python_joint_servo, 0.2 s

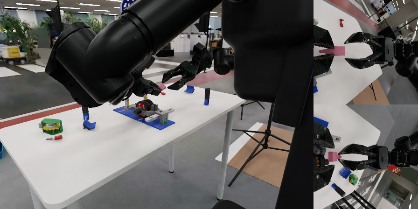R joints -4 -45 23 -111 -5 -11 50, 370 -36 170, 17 92 -35, 89 1 45, 36. L joints -26 56 -53 -107 13 -16 -32, 376 10 160, 16 -93 -33, -88 2 -47, 11. Camera -232 644 403, 65 -68 -34, -72 -70 0
right.servo_j([-0.076, -0.779, 0.408, -1.933, -0.091, -0.199, 0.873])
right.gripper.move(0.036)
left.servo_j([-0.450, 0.980, -0.923, -1.863, 0.229, -0.279, -0.565])
left.gripper.move(0.011)

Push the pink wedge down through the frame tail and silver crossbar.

right.servo_j([-0.088, -0.761, 0.423, -1.925, -0.077, -0.190, 0.868])
left.gripper.move(0.000)
